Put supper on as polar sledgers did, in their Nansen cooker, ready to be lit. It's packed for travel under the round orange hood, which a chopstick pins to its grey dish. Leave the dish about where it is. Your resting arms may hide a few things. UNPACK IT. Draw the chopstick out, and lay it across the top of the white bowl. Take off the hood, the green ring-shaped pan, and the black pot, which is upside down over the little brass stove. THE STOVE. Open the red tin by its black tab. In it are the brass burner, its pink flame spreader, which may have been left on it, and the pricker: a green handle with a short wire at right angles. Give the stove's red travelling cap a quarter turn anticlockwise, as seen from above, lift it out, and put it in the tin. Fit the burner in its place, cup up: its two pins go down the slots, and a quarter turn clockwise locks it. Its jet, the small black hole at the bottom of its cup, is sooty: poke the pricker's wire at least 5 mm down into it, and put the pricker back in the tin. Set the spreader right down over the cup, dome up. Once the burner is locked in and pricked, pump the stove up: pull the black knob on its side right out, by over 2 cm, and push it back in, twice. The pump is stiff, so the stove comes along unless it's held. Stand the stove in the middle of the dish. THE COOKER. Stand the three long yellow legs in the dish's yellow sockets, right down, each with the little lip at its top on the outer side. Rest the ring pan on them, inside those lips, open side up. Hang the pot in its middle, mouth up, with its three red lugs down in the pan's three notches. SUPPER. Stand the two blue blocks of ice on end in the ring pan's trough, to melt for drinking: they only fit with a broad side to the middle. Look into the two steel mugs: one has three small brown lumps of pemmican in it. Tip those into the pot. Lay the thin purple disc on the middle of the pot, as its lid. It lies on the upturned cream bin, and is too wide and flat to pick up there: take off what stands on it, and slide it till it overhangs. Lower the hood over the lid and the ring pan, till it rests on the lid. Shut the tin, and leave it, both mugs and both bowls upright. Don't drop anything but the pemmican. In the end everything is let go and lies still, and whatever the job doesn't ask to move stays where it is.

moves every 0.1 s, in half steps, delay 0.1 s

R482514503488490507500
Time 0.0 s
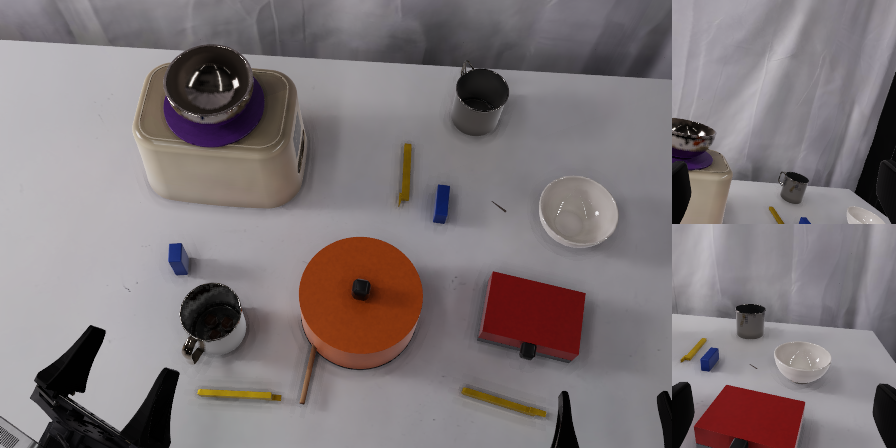C564 R575694292500510600600495501100 L448670298543475587582470451100

R464528506477480512500
R451530509465476514492
R447522510461476515492
R445516512459478513491
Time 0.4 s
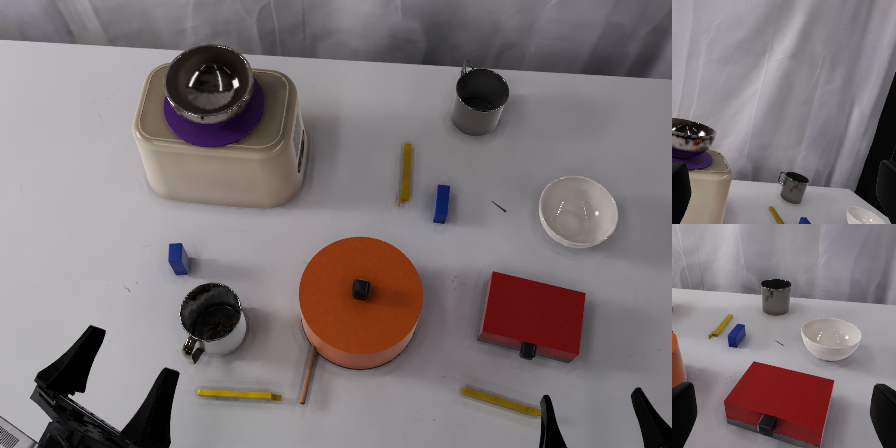C564 R569699294487526596599502513093 L448670298543475587582470451100

R443518512459478513495
R441520510457480509493
R441520510456482507495
R439520510454486505493
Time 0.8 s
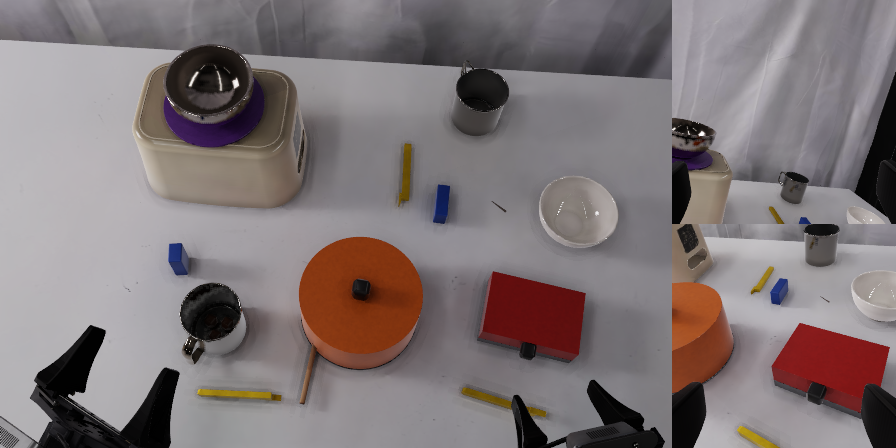C564 R559703295474547584596512524085 L448670298543475587582470451100

R437522510454488503495
R435524513454492497492
R433528515453492493494
R429530515453496491490
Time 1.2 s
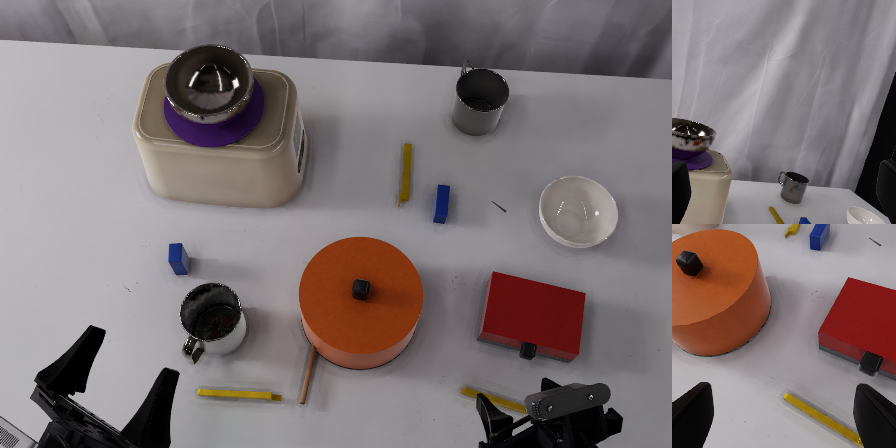C564 R548707297468568566595520526075 L448670298543475587582470451100

R425532515455498489492
R445522510468502494500
R445522510473504492492
R439528510471504488492
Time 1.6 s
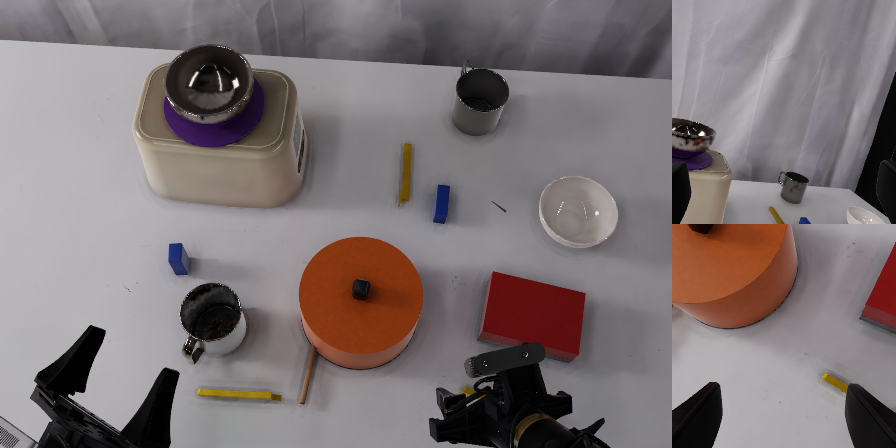C564 R537712298471582549595520522065 L448670298543475587582470451100

R437524512473506488495
R435528515475510486490
R431530515477512486490
R425532515477514486495
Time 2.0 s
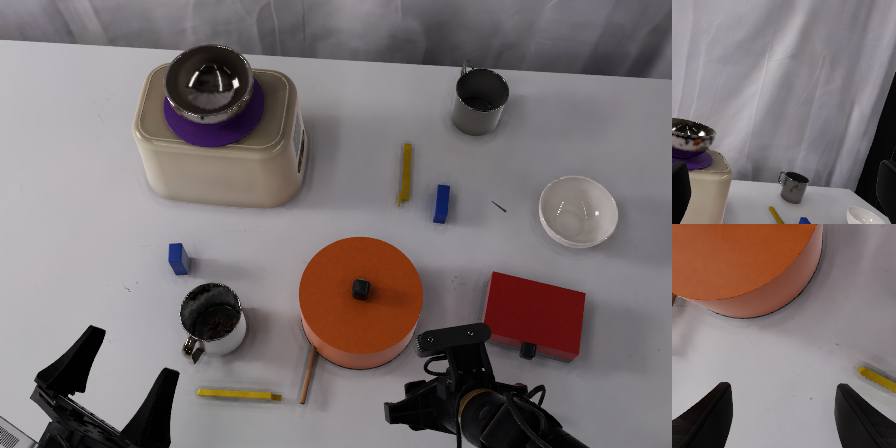C564 R525717300479591536598516515052 L448670298543475587582470451100

R449524512485510489500
R449524512487512489490
R441526512487516489490
R429532515487520487494
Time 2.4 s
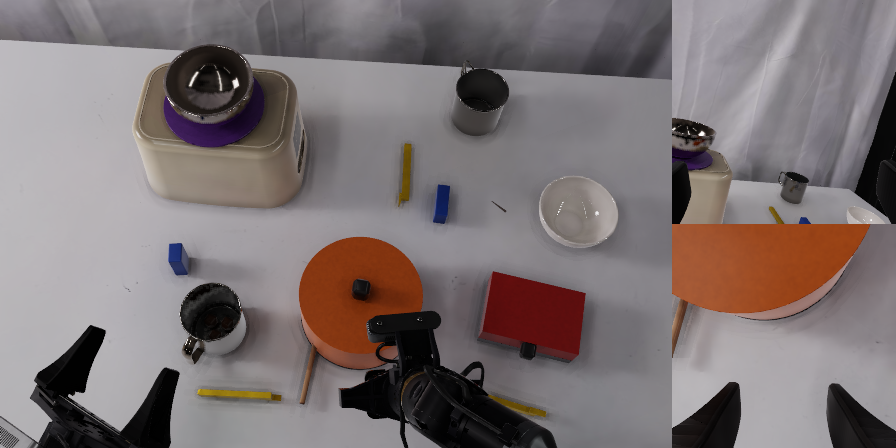C564 R515721302487595529599512507043 L448670298543475587582470451100

R447524512491514489500
R447524512493516490490
R443526514495518490490
R441526516495520490495
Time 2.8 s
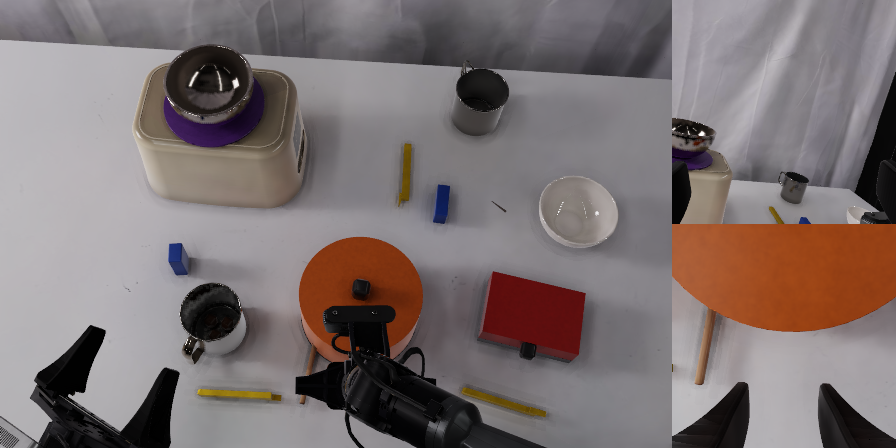C564 R504725304493596525600508497033 L448670298543475587582470451100

R449524512497518492500
R461522511497514492493
R471522510500512494493
R476520508500510494500
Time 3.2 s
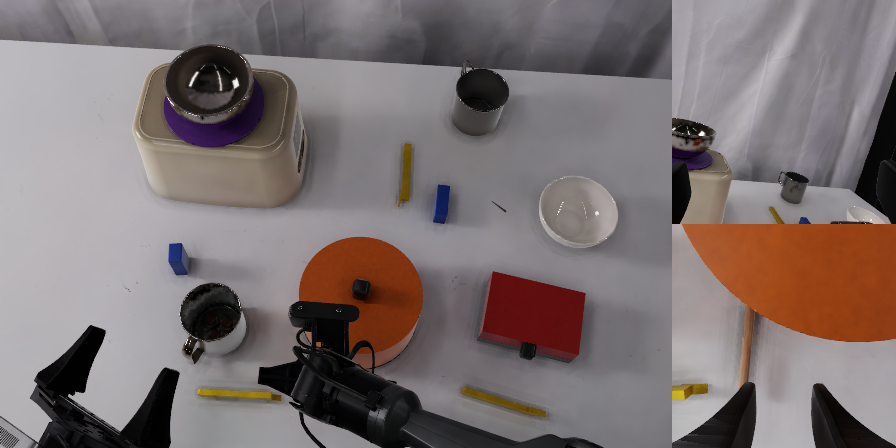C564 R495730305498597524599505488027 L448670298543475587582470451100

R482516507502508496500
R486512507502506496500
R488510507502506496500
R488510507502506496500
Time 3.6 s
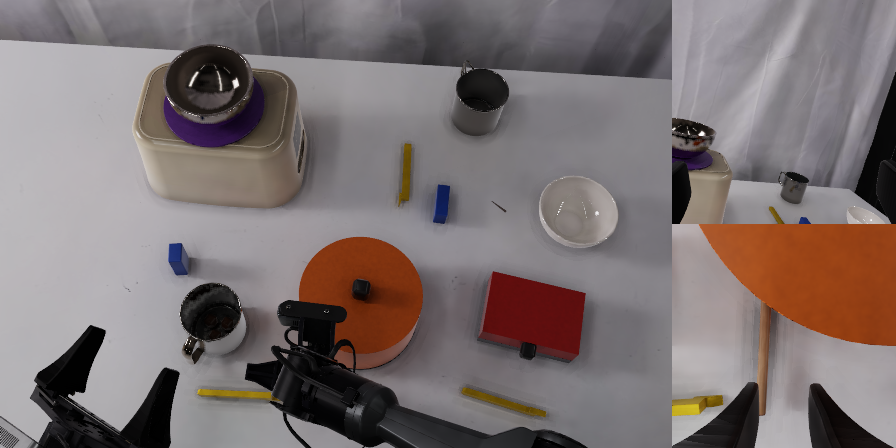C564 R492732306500597524599504484027 L448670298543475587582470451100

R488510507500506496500
R490510507
R496508504
R500504502
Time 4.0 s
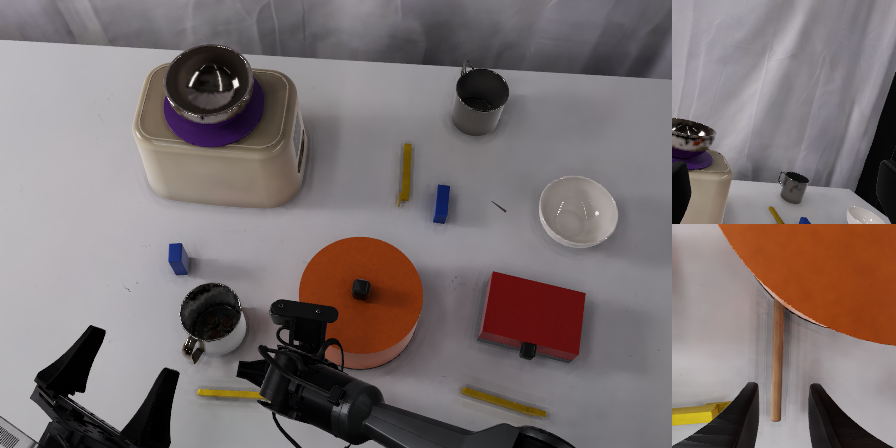C564 R490733306501597524598503482027 L448670298543475587582470451100

hold
hold
hold
hold
hold
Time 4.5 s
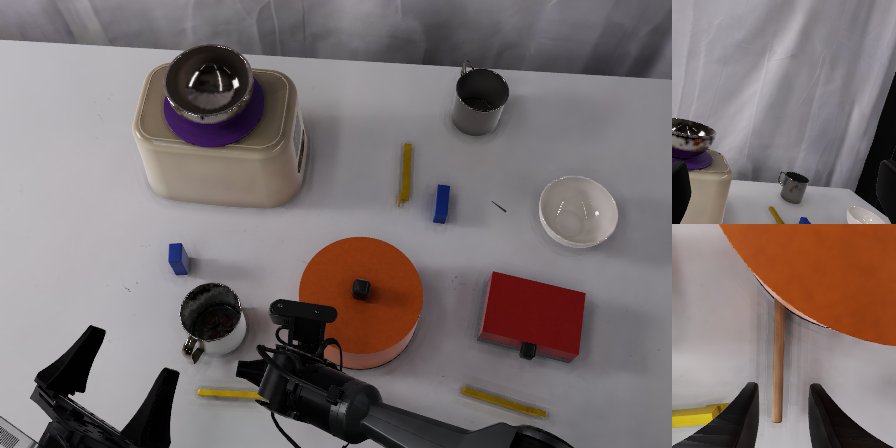C564 R490733306502597524598503482027 L448670298543475587582470451100

hold
hold
hold
R496514504
R492524505502502500500
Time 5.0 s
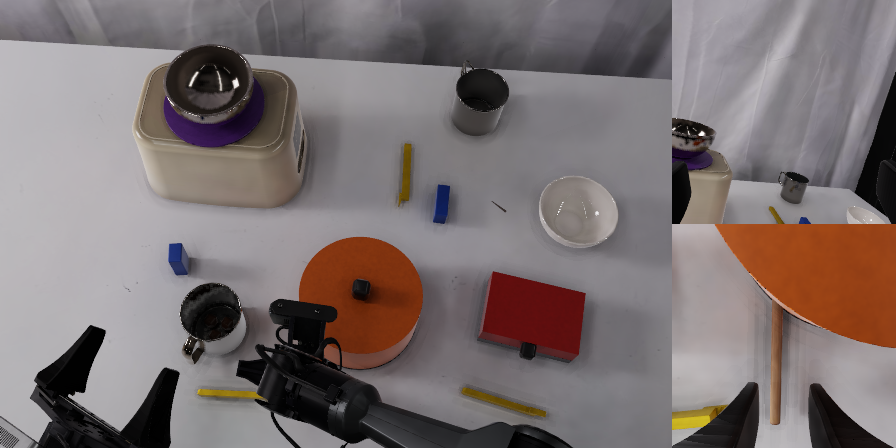C564 R490734306503597524598502481027 L448670298543475587582470451100

R490528505
R490524505
R490518505
R492518503
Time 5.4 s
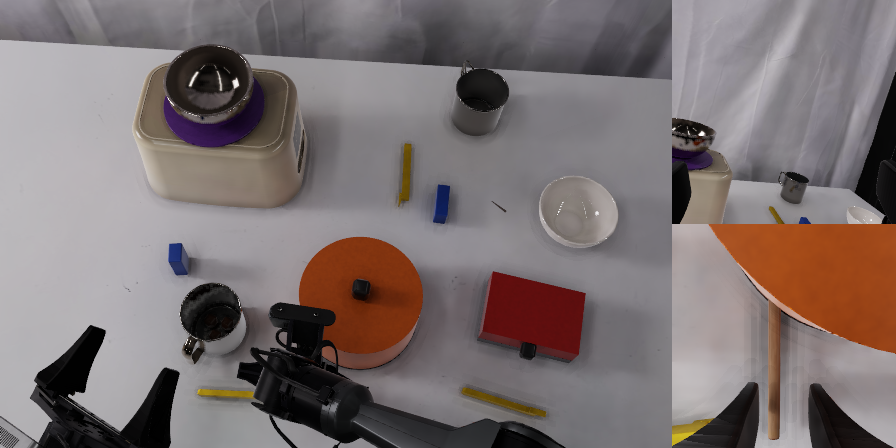C564 R490738307505597524598500480027 L448670298543475587582470451100

R494518502
R496520500
R498522498
R500518498
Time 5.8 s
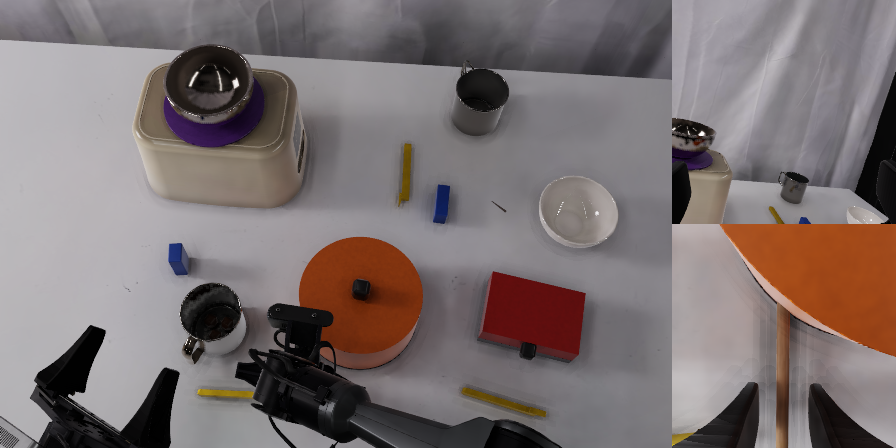C564 R489740307504597525598501480027 L448670298543475587582470451100

R500512498
R500508498
R500506498
R500506498
R500506498498500502494
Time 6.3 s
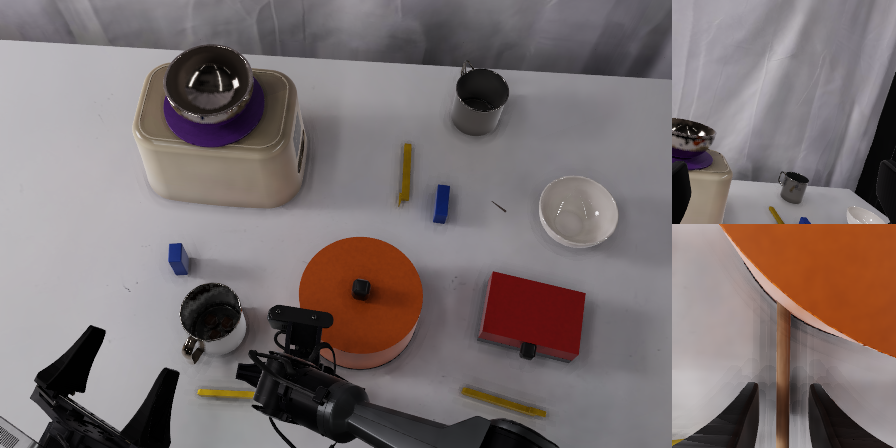C564 R489741307504597525598501480027 L448670298543475587582470451100

R500506498498500500494
R500504500500500500488
R500502498500500500488
R500500498500500502490
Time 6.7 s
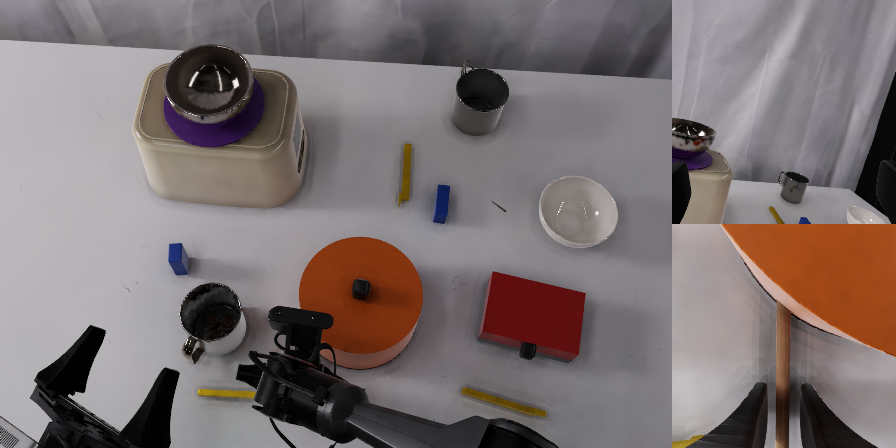C564 R489742307504597524598501480012 L448670298543475587582470451100

R500500500500500502493
R500500500500500500495
R500500498500500500495
R500500498500500500495
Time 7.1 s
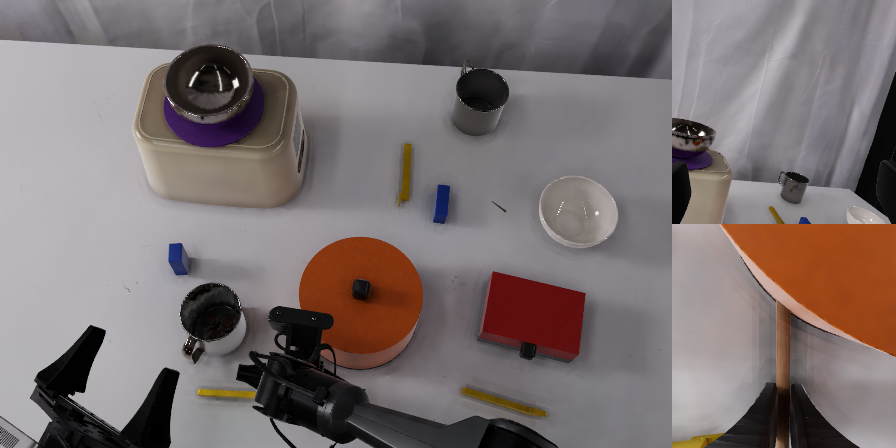C564 R489742307503597524598502480006 L448670298543475587582470451100

R500500500500500500495
R500500500500500500504
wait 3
R494500470
R488500441
R487500427
R484500417496500502500
R484498415
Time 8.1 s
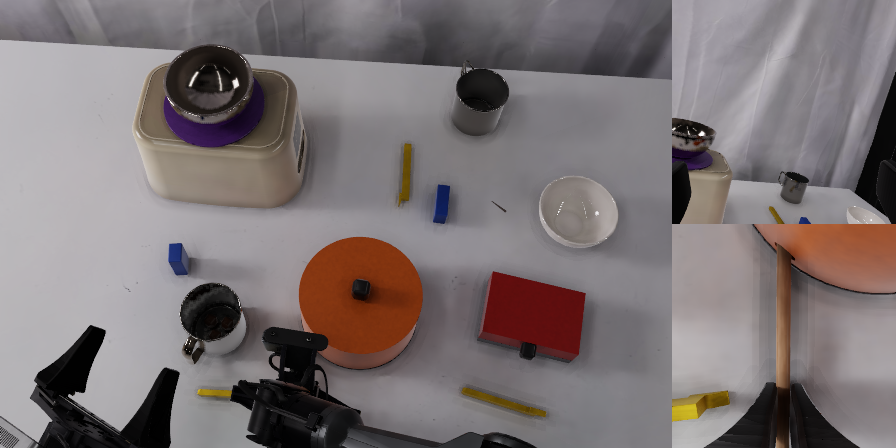C564 R487743298504597525598501480006 L448670298543475587582470451100

R487496421
R484494419
R482492417
R483492423
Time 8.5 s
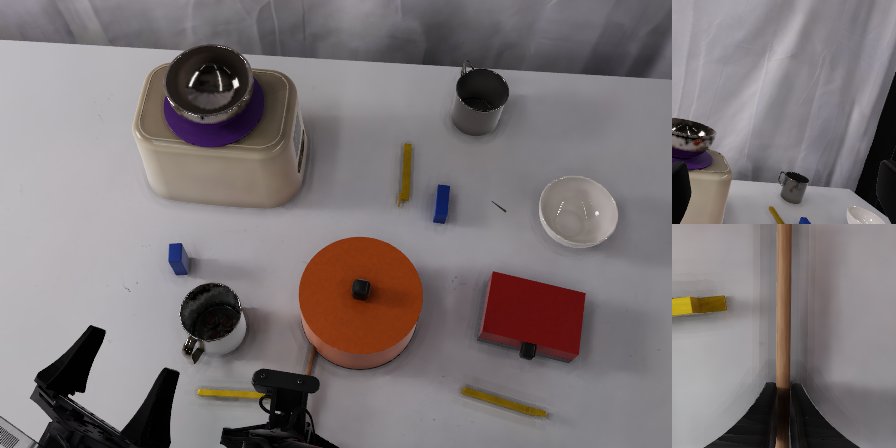C564 R484743285504597525598501481006 L448670298543475587582470451100

R486492419
R486492415
R489492421
R489474427
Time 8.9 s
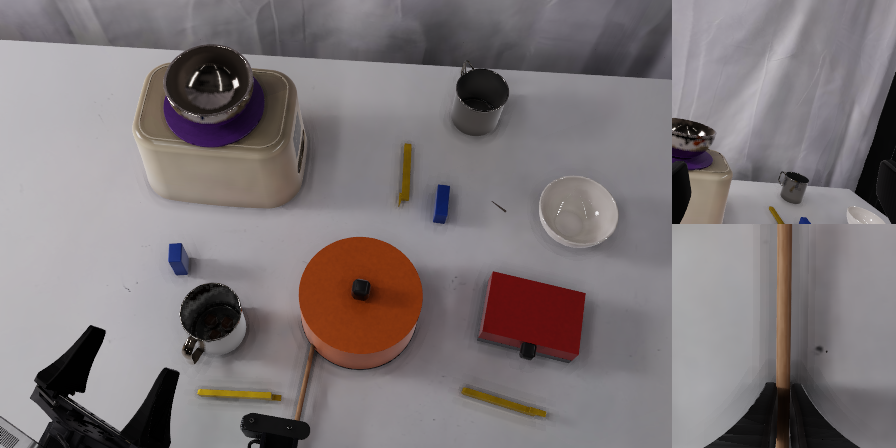C564 R481743271503597525598502480006 L448670298543475587582470451100

R489458429
R492454442
R500434464496502502500 L513512507488504505500
R507418483496500500500 L525524516479508509500
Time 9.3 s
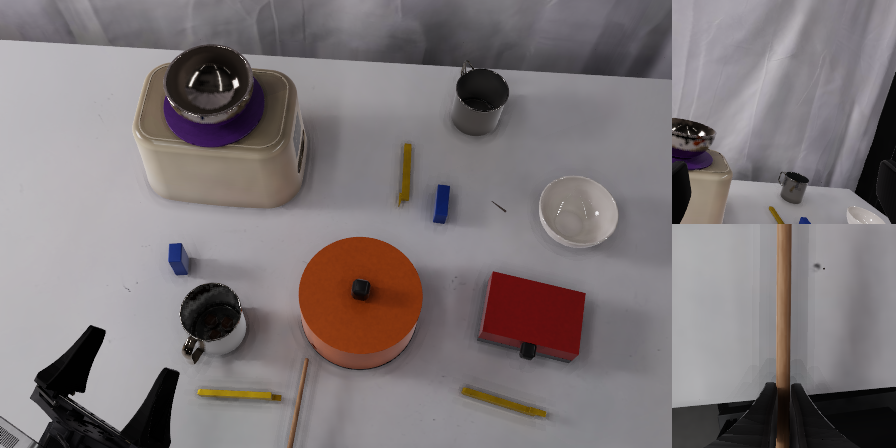C564 R480739262503597525598502482006 L448670299543476587582470451100

R510414495 L531528520475510510500
R534422496496488498500 L535524520473512510493
R556434494494480496500 L537518519473512510493
R572440493492474495500 L537516519471512510500
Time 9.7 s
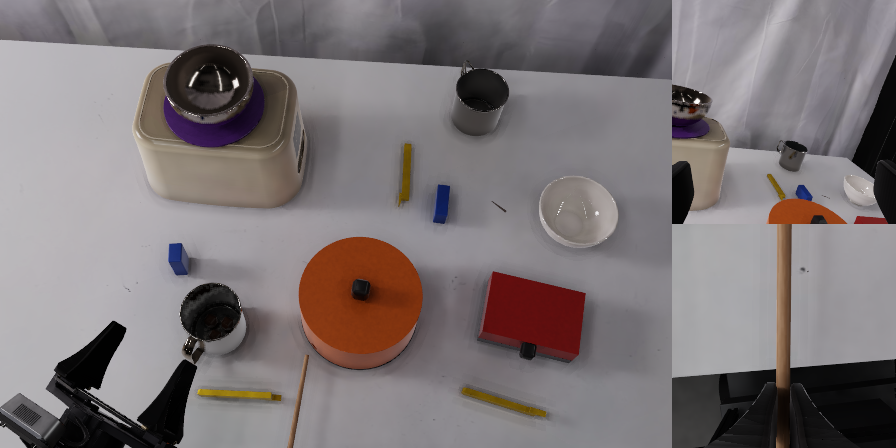C564 R483726261501597525599502487006 L453675302549493587582468452093

R556460494494482496500 L527510514480508507500
R560464498494480496500 L527512514480508507495
R568464501492478499500 L531516516477508510495
R580458502492472499500 L537518519473510510500
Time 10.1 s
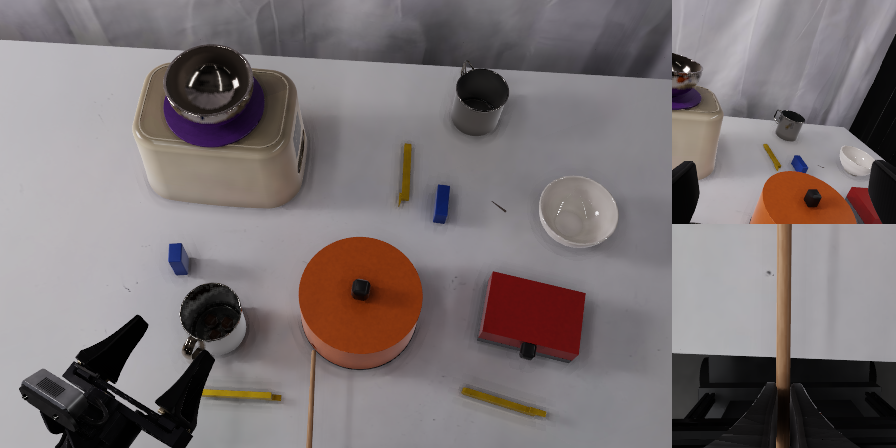C564 R493720261501598522600499500006 L457678305552506585581467452089

R560466502492478501500 L527512514478506507500
R560468504494480502500 L529514516478506507495
R569468507494478504500 L533516518477506510495
R581464508494476504500 L539520519473508512500
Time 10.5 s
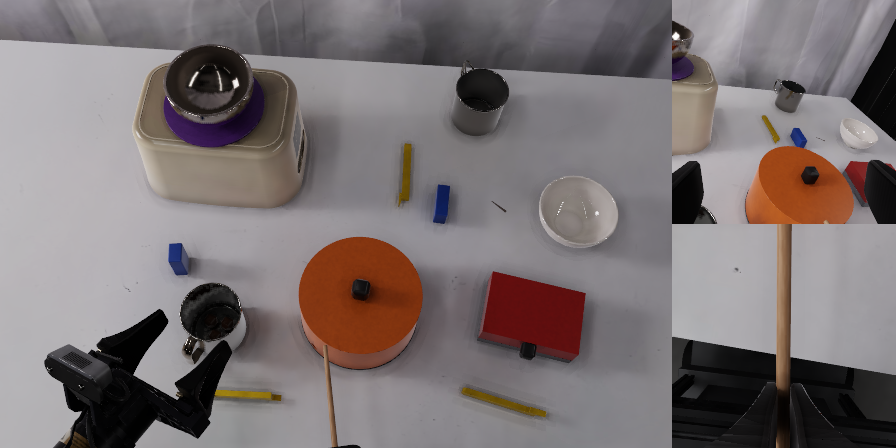C564 R504714262498598519599500513006 L462680307554520581582467454084

R559472506494480504500 L531514514478506507500
R559476510497482508500 L533516516478504507495
R567476513497484508500 L537518519477504510495
R579472519499482512500 L544522521475504512500
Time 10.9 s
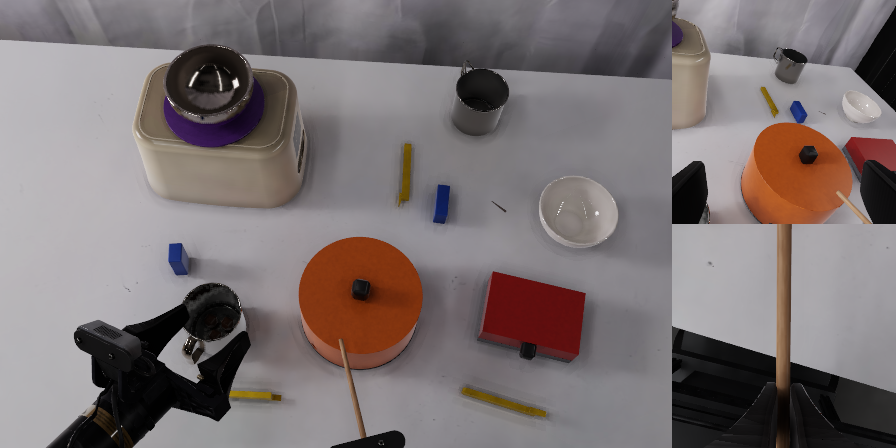C564 R515710264493598517597503523006 L467684310555534576583465456080

R557478512499486510500 L533516516481504511500
R557482516501490510500 L533518518481502511494
R564482522503492512500 L540522521479502515494
R576480529505494514500 L546526525477502518500
